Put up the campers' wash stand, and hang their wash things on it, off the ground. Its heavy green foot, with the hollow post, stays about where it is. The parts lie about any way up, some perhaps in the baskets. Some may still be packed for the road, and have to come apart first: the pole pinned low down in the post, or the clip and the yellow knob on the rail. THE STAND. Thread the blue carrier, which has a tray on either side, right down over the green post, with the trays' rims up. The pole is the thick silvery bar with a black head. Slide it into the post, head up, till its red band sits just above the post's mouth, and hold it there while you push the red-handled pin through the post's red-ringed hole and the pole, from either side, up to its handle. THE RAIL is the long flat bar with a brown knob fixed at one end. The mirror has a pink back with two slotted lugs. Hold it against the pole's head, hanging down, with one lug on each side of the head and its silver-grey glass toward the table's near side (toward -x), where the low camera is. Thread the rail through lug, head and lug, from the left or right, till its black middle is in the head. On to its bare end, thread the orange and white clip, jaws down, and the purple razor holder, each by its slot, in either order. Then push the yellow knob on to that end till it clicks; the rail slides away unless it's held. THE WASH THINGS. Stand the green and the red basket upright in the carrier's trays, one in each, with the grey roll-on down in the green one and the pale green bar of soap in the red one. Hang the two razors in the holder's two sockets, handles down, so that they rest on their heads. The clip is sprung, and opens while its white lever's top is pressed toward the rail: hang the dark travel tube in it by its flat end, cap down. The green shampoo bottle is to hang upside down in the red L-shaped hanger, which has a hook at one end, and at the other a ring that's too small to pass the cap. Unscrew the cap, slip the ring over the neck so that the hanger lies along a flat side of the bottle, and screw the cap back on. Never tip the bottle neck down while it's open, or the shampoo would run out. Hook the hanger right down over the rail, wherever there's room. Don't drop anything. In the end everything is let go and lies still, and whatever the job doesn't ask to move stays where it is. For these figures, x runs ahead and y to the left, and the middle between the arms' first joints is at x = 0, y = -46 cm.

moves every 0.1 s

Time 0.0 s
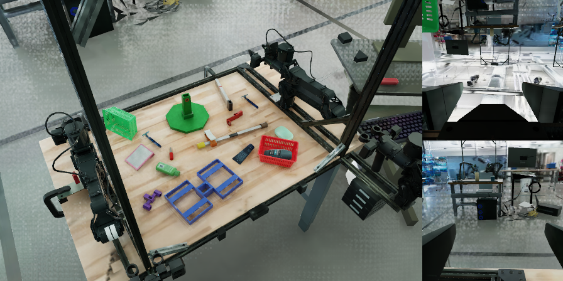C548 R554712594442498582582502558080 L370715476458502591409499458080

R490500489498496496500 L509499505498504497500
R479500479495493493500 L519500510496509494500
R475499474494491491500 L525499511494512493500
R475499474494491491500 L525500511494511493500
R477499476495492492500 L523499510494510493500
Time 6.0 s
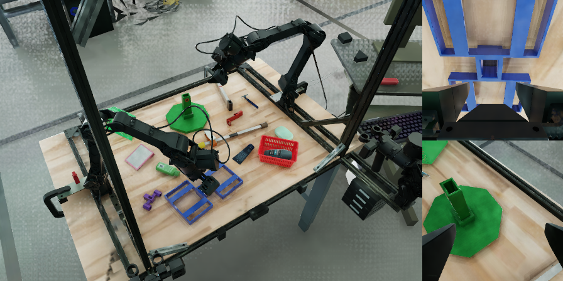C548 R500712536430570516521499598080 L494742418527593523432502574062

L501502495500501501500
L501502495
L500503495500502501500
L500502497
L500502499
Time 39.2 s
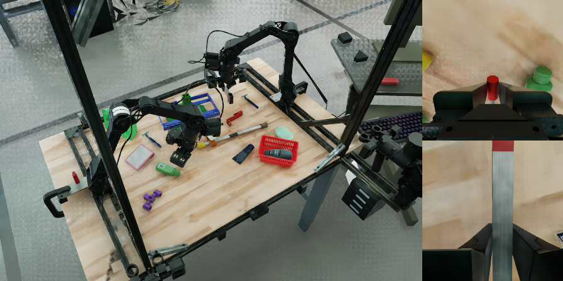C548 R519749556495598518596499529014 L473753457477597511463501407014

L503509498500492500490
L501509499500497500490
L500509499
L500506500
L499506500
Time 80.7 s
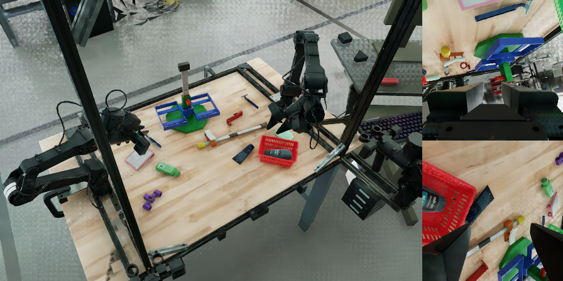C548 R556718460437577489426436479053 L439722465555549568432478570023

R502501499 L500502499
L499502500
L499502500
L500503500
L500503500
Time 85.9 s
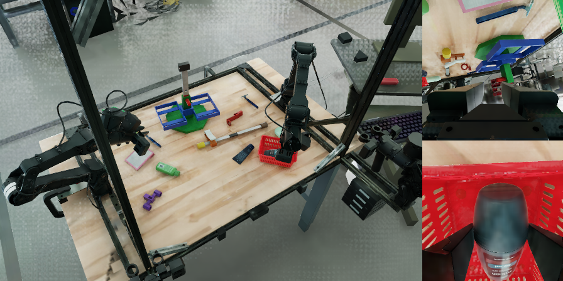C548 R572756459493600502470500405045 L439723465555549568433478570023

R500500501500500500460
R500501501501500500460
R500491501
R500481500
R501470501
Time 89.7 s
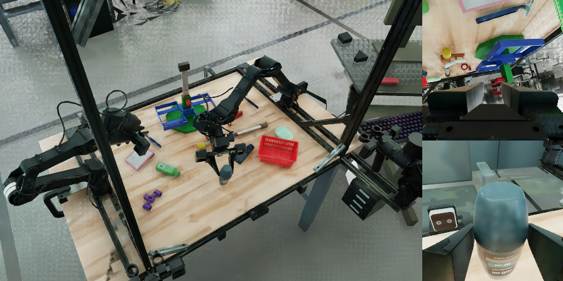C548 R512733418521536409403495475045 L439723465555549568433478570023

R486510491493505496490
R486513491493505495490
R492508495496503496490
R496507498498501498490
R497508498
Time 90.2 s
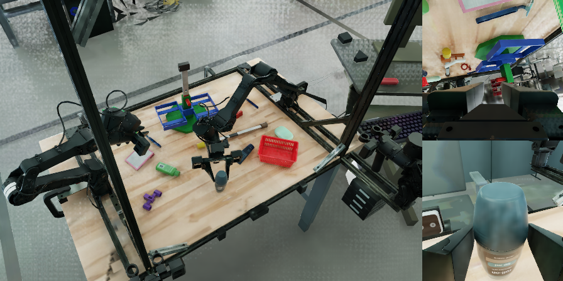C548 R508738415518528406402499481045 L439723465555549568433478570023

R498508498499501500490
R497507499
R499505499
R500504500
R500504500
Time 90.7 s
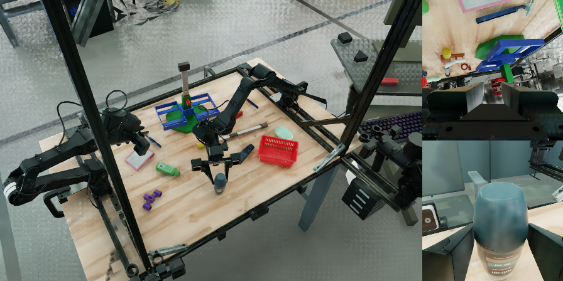C548 R508741414517527405402499482045 L439723465555549568433478570023

R500506500
R500506500
R500505500
R500503500
hold
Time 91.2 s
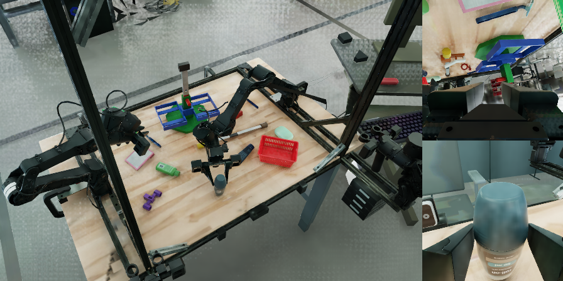C548 R508743414517527405402499482045 L439723465555549568433478570023

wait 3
R500493500
R501485501500501499490
R503483502502505496490
R505485504504508494490
R507492506507511491490
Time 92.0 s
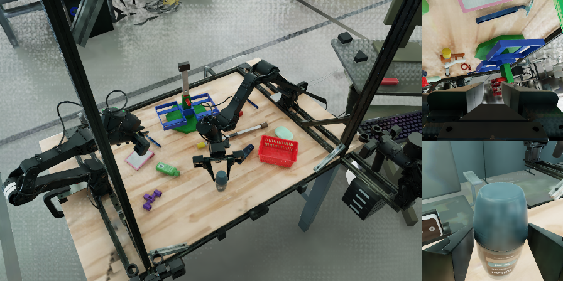C548 R509738415512530405401506490045 L439723465555549568433478570023

R507494507508514490490
R507496507509515489490
R508498507509515488490
R508498507509515489490
R509499507509515489490
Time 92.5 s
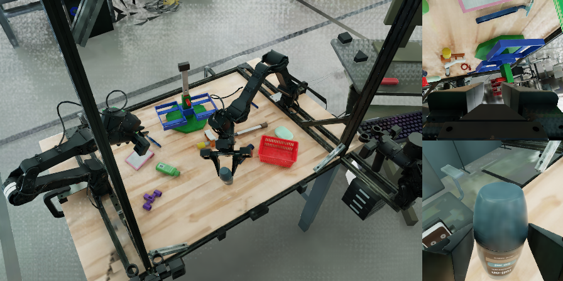C548 R513736419495545411404523517045 L439723465555549568433478570023

R509498507508515489490
R508498508508515489490
R508500508509515489490
R509500507509515489490
R509500507508515489490
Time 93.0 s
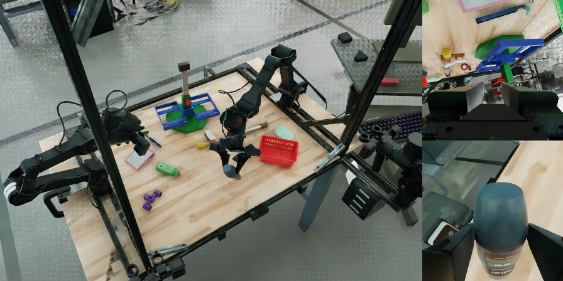C548 R518737424483561422418534545045 L439723465555549568433478570023

R509500507508514489490
R509501507508514489490
R508501507508515490490
R508501508509515490490
R508502508509515489490
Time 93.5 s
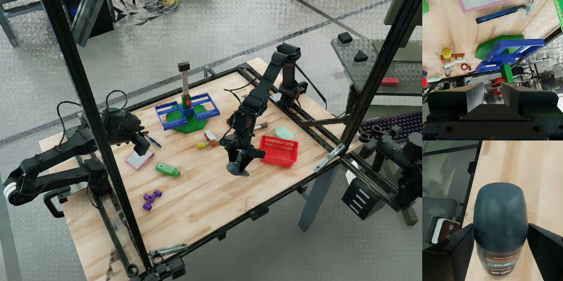C548 R523738428477575438439538569045 L439723465555549568433478570023

R509503507508515489490
R508504507508515489490
R509505507509515489490
R509505508509515489490
R509506508509515489490
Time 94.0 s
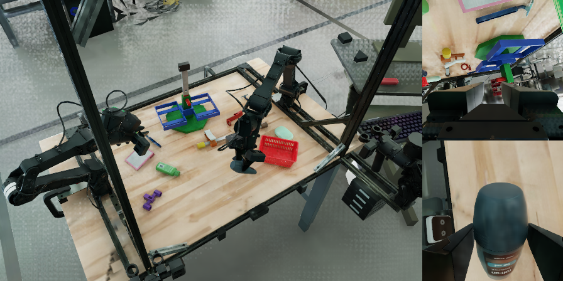C548 R529740432479588457467535588045 L439723465555549568433478570023

R509506507508515490490
R509507507508514490490
R510508508509515489490
R510508507509515489490
R510509507509515489490
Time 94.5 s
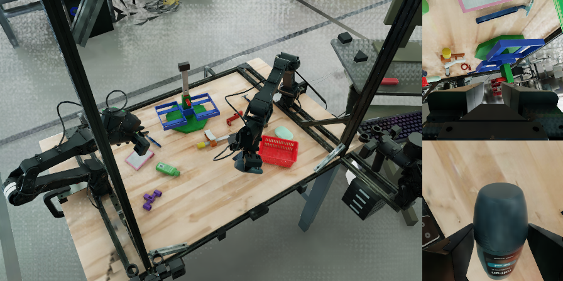C548 R534743437486596477496523597045 L439723465555549568433478570023

R510508507508514489490
R510508508508514489490
R510510507509515489490
R511511507509515489490
R509511507508513491490
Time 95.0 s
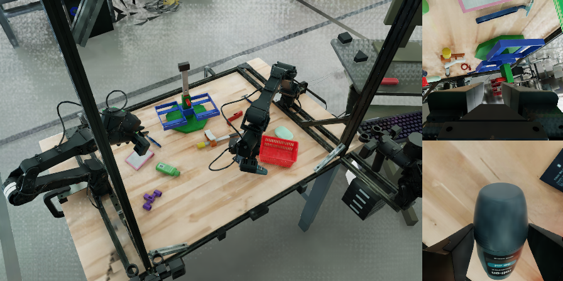C548 R540748441500600494524506597045 L439723465555549568433478570023

R508511505506511492490
R504507502503507495490
R501506501501503498490
R500508500
R500509500501501500490
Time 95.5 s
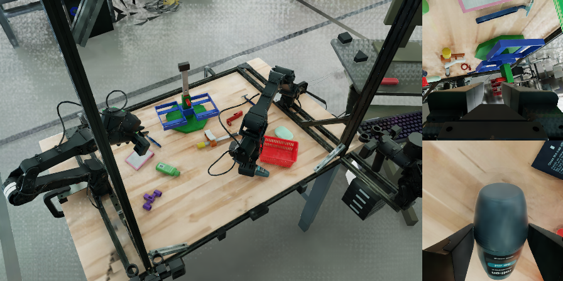C548 R542752441506600498532500595045 L439723465555549568433478570023

R501507500
R500505500
R500505500
R500505500
R500506500
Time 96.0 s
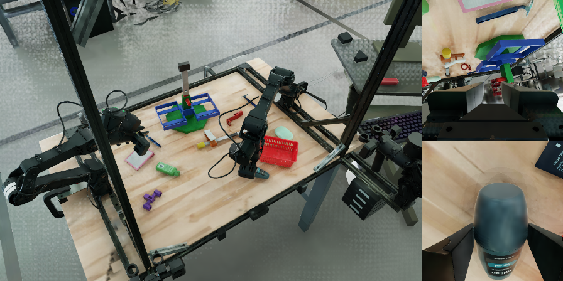C548 R542755441506600499532499595045 L439723465555549568433478570023

R500505500
R500502500
hold
hold
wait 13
R500501500500500499514
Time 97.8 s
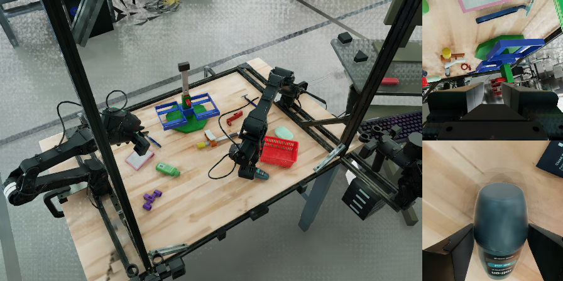C548 R542756441506600499532499595045 L439723465555549568433478570023

R500500500500500499511
R500500500500500500509
hold
hold
hold
R501488501
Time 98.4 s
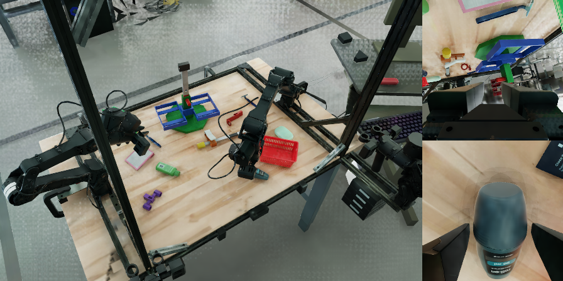C548 R541755441506600498532499595055 L439723465555549568433478570023

R500476502
R508464506499499501495
R515460512498499502495
R525463519497499503491
R531468525496499503493
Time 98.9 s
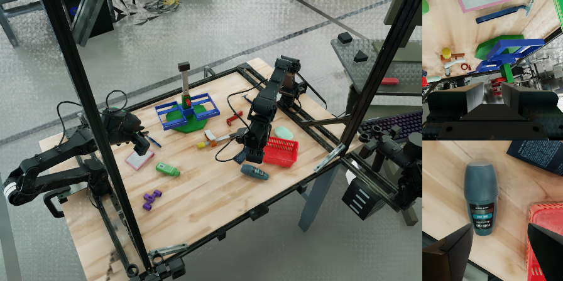C548 R549738447503600496531503595047 L439723465555549568433478570023

R531480527497499503489
R528488526497498503492
R524494524497499502495
R522499525497499502495
R522506527497499502500
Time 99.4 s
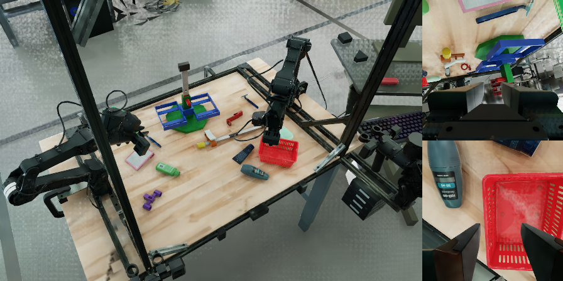C548 R560732458499600490529510595036 L439723465555549568433478570023

R521509527497499502500
R520513526497499502500
R516515523497499502500
R513515520
R511512516
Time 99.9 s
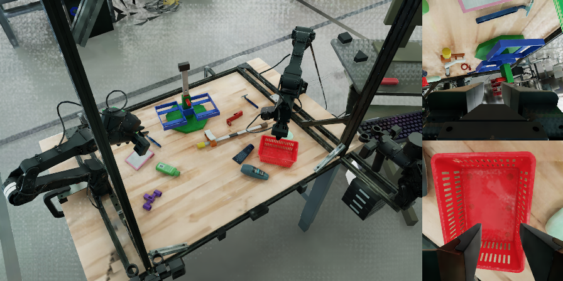C548 R570738470496599485526515595034 L439723465555549568433478570023

R506507510
R504506507499500501500
R504507507
R505508508
R504506506499500500500
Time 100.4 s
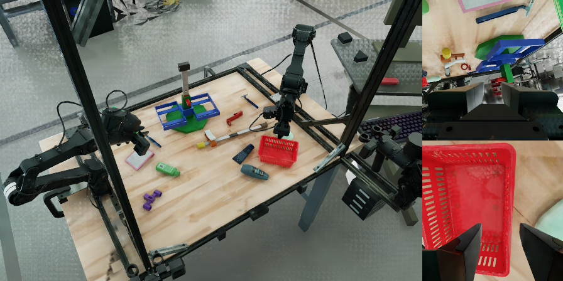C548 R572742475495599484526517595034 L439723465555549568433478570023

R503505505
R502504504
R502504503
R502504503
R503504504
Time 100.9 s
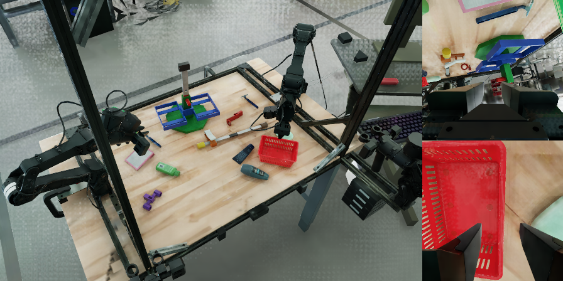C548 R573744477495598483526518595034 L439723465555549568433478570023

R502503504
R501502502
hold
hold
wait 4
R499508497499499500500
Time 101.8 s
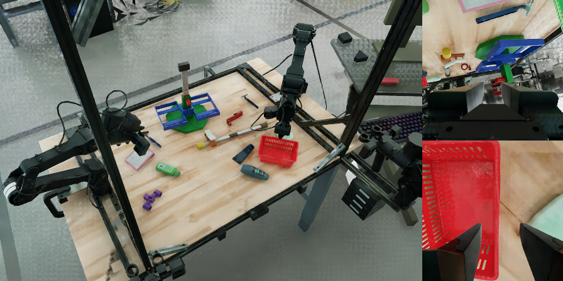C548 R574745478495598483526518595034 L439723465555549568433478570023

R498517495
R498521494
R499520494
R499511496500499500466
R500504499500500500466
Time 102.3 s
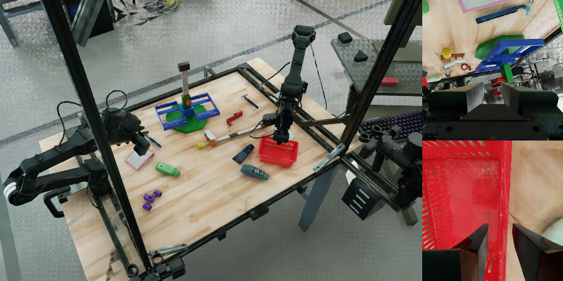C548 R573752476495598482525518595011 L439723465555549568433478570023

R500500500500500500480
hold
hold
hold
R500488499
R500477500
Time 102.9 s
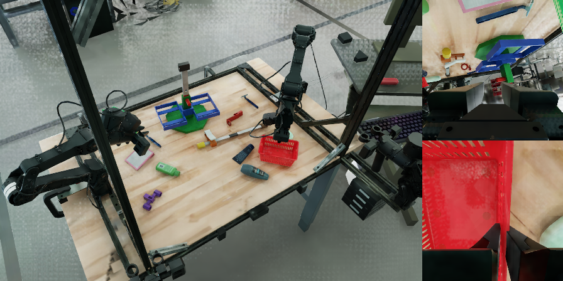C548 R573750475495598482525519595002 L439723465555549568433478570023

R500471499
R500472501
R499482500
R500493500
hold
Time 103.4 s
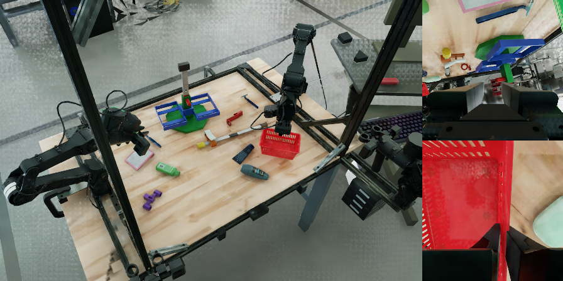C548 R573741476495598483525518595002 L439723465555549568433478570023

hold
R487490503499503500499
R475480506499506501499
R464471513500510503499
R460466516500511504499
R458466523500512503499
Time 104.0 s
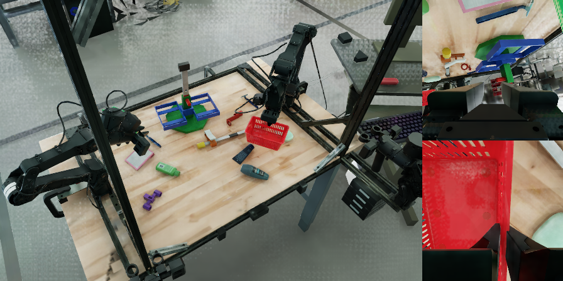C548 R559729481490598483538520590002 L439723465555549568433478570023

R459468527501512503499
R467475527501511503499
R474480525501509502499
R477483524501509502499
R485488515501506501499
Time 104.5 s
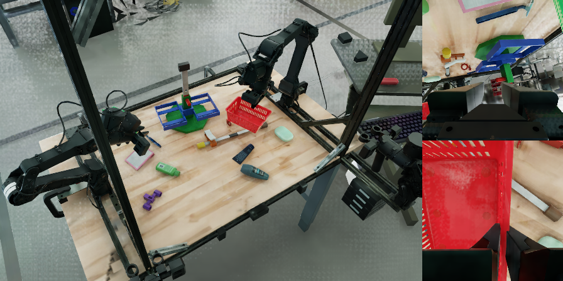C548 R544718493483598487552520583002 L439723465555549568433478570023

R486490517501506501499
R483489523501507501499
R479487528501509502499
R487491518501506502499
R487492519501506501499
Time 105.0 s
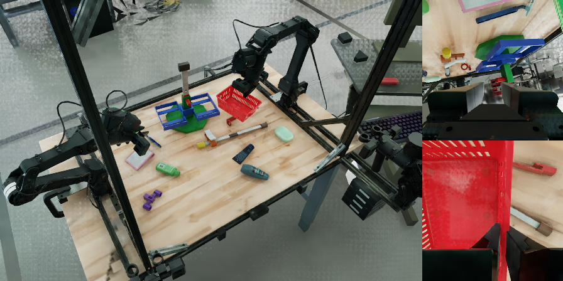C548 R536713503480597490561520576002 L439723465555549568433478570023

R485492526501508501499
R481490532501510502499
R489494520501506501499
R489496521501506500499
R486498527501508500499
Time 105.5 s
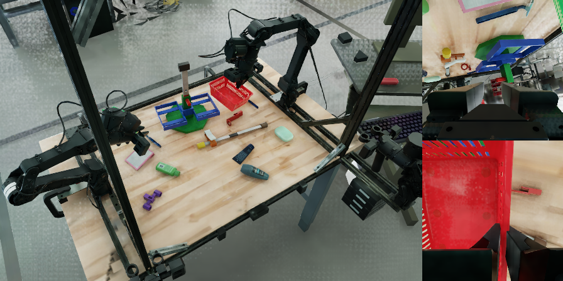C548 R529710515477597494571520568002 L439723465555549568433478570023

R482498534502511501499
R489499521501507500499
R488502520501507500499
R485506526501508500499
R482507532500510499499
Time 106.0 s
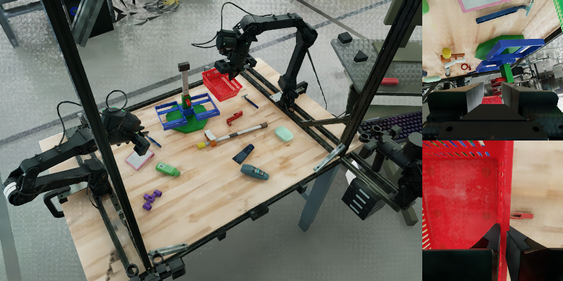C548 R522711528477597500580519556002 L439723465555549568433478570023

R489505519500506499499
R487510515499506499499
R482518516499507499499
R478522521499509498499
R479525512498507497499
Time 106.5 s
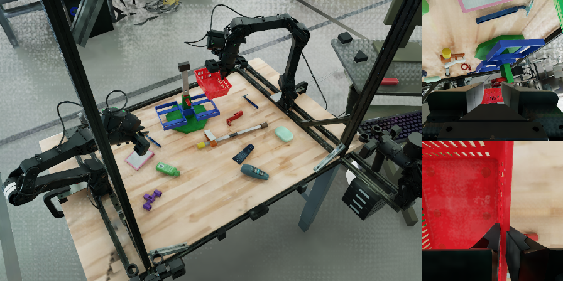C548 R513719537479598501587518546002 L439723465555549568433478570023

R481526504497505497499
R484525499497503497499
R487519499497503498499
R490515497
R493513495498501499499
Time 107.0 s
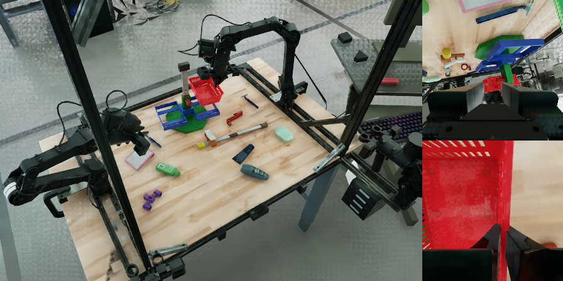C548 R507729537483599498590516540002 L439723465555549568433478570023

R495511495
R496509496
R497507497499500499499
R497505497
R497505498
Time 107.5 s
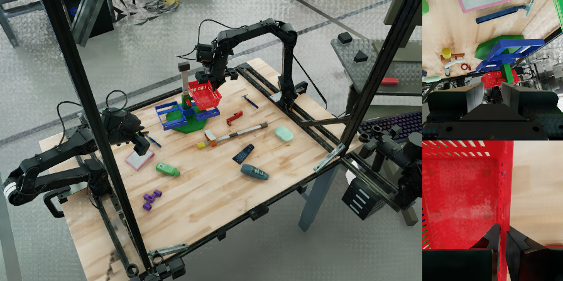C548 R505733535484599497590516540002 L439723465555549568433478570023

R497504498499500499499
R498504499
R497504498
R498503499
hold
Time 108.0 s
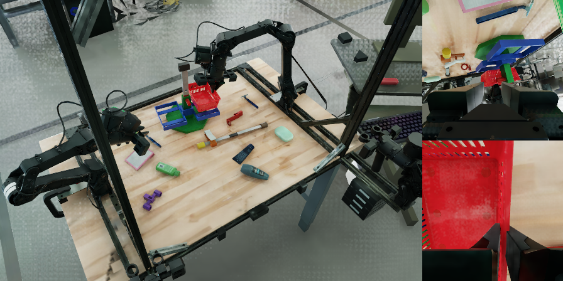C548 R504734534485599496590516540002 L439723465555549568433478570023

hold
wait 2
R501507499
R501512499499500499499
R501510500
R500508500
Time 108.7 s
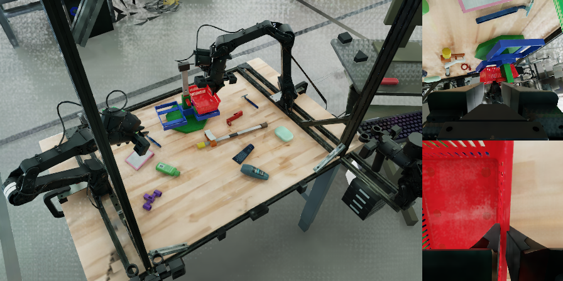C548 R504738534486599495591515539002 L439723465555549568433478570023

R500509500
R500509500
R500507499
R500504499
R500505500
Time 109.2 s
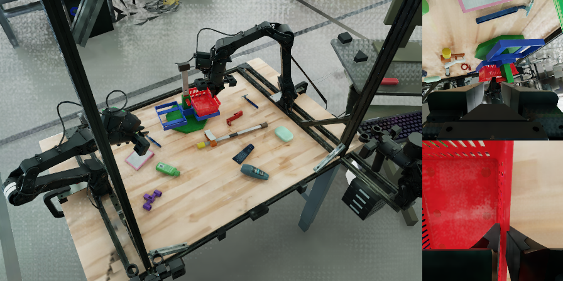C548 R504741534486599495591515540002 L439723465555549568433478570023

R500505501
R500505501
R500505500
R500503499
hold
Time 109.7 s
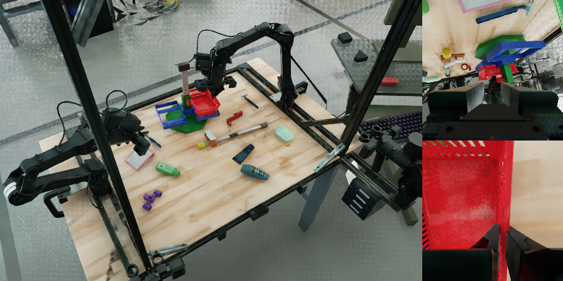C548 R504743534485599494590516539002 L439723465555549568433478570023

R501502500
hold
R501502501
hold
R501501500500501499519
R501501500501500499519
R500500501501500500514
hold
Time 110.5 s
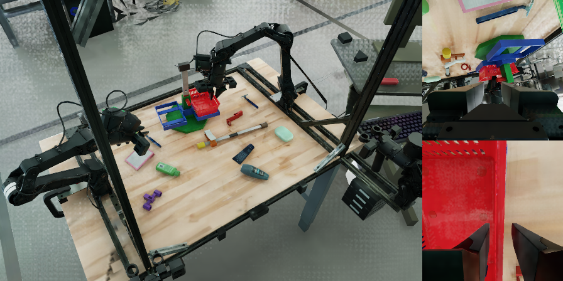C548 R505743534486599495591515539019 L439723465555549568433478570023

hold
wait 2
R503487501
R505475502499501501500
R505463504498506504506
R506460506497510506506
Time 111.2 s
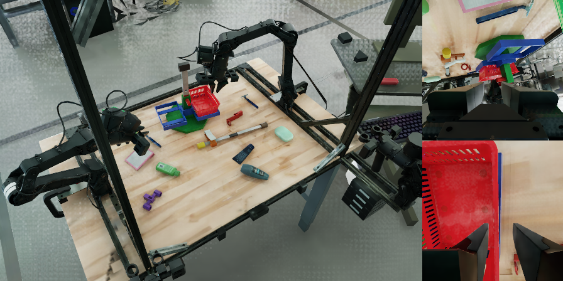C548 R506733535482598495592518535023 L439723465555549568433478570023

R509457507496514508511
R512457507495515509508
R518455504493515509516
R523454501491515509512
R532461491490511505521
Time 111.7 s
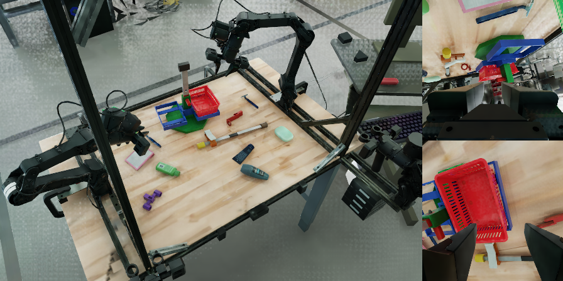C548 R514710536467594491594534508045 L439723465555549568433478570023

R538468482488506502515
R535484475489500499522
R529496473491496497515
R526504471492494496509
R523509473493494496508
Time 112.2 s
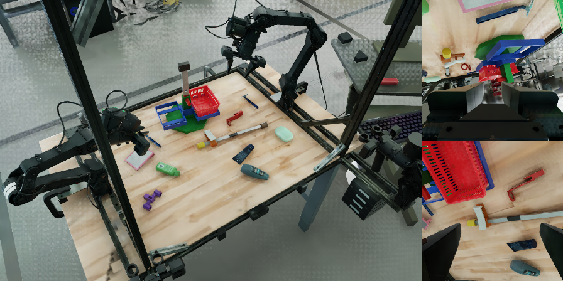C548 R529705524470592475594532505072 L439723465555549568433478570023

R522515473493492495507
R521517472494491494500
R514511482496495496500
R513513484497495496500
R517518481496493495500
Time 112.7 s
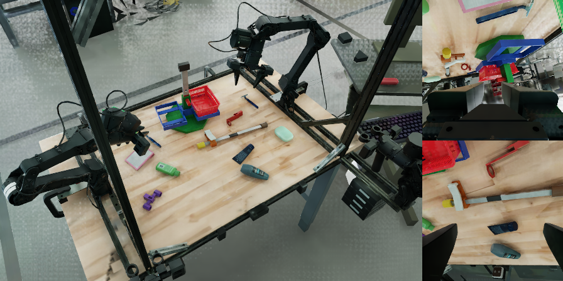C548 R538711513480592465596526513077 L439723465555549568433478570023

R521522476496491494500
R514514485497495496500
R514515487498495496500
R518520485497494496500
R523525481497492494500
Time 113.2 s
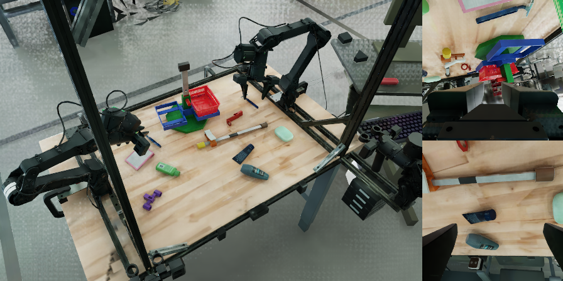C548 R547720505491591459595520523077 L439723465555549568433478570023

R514516488498495496500
R515516490498495496500
R520520489498494496500
R525526487498492495500
R516517492499495496500
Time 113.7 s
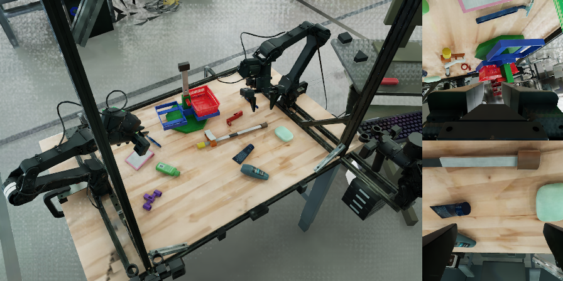C548 R557730499504589455593513533077 L439723465555549568433478570023

R517516493499495496500
R522520493499494495500
R528526493499493494500
R518517495499495496500
R518517497499495497500
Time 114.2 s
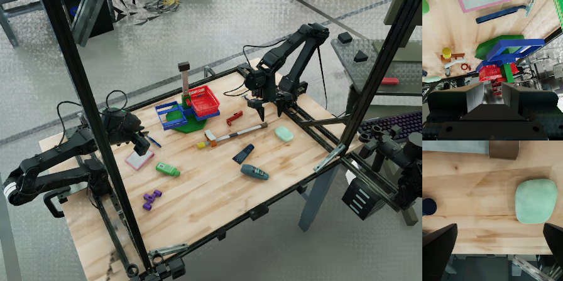C548 R567739496514588455591507541077 L439723465555549568433478570023

R522519499500495496500
R524521499500495495500
R519517499500496496500
R511510499500497498500
R509507500500498499500
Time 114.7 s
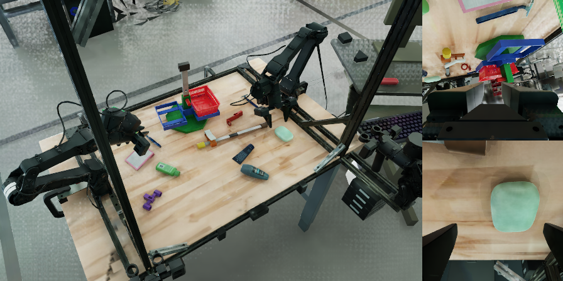C548 R576747496522587456587502548077 L439723465555549568433478570023

R509507500499498499500
R510509501500497498500
R508507500
R506505501500499498500
R505504500
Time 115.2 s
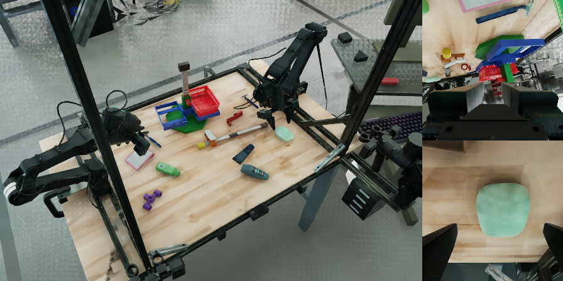C548 R580750496525586457586500551077 L439723465555549568433478570023

R504504500500499499500
R505504501
R505504501500499499500
R504504500
R502503500
